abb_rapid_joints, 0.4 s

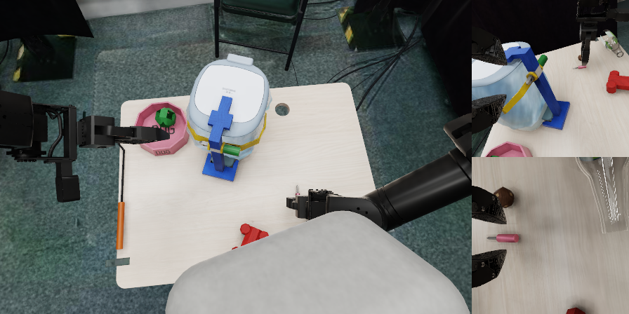R joints -89 -39 147 -128 46 31 53, 287 -173 35, 26 -3 -96, 11 99 0, 37. L joints 46 121 25 -101 -44 -38 21, 422 179 290, 13 -75 -65, 24 66 -71, 42. Camera 153 33 914, 31 -3 -95, -9 -100 0
T_ROB_R: MoveAbsJ [-89.0,-39.4,147.4,-128.2,45.7,30.6,53.1], vmax, fine, tool0;
T_ROB_R: g_MoveTo 37.0;
T_ROB_L: MoveAbsJ [45.8,121.0,25.0,-101.3,-44.4,-37.7,20.7], vmax, fine, tool0;
T_ROB_L: g_MoveTo 42.0;

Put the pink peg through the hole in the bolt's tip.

T_ROB_R: MoveAbsJ [-86.4,-37.7,146.6,-123.8,44.7,29.9,50.8], vmax, fine, tool0;
T_ROB_R: g_MoveTo 29.5;
